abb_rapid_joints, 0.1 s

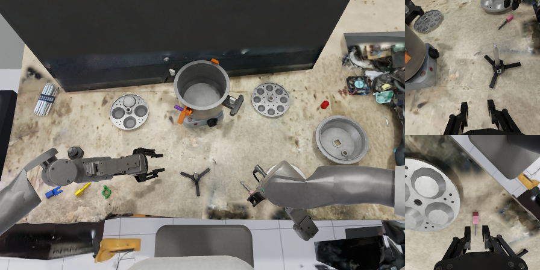R joints 125 44 -137 -132 -40 -41 36, 268 -148 47, 8 7 -99, -69 72 -1, 19. L joints -99 80 123 -121 -47 3 -31, 347 121 73, 24 -77 -59, -97 -13 -22, 32. Camera 146 0 849, 34 0 -94, 0 -100 0
T_ROB_R: MoveAbsJ [124.8,44.5,-136.5,-132.0,-40.0,-40.8,36.5], vmax, fine, tool0;
T_ROB_R: g_MoveTo 18.6;
T_ROB_L: MoveAbsJ [-99.0,80.4,123.0,-121.0,-47.1,2.8,-30.8], vmax, fine, tool0;
T_ROB_L: g_MoveTo 31.9;

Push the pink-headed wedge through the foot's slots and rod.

T_ROB_L: MoveAbsJ [-98.8,82.2,123.1,-122.5,-52.5,3.3,-34.1], vmax, fine, tool0;
T_ROB_L: g_MoveTo 31.2;
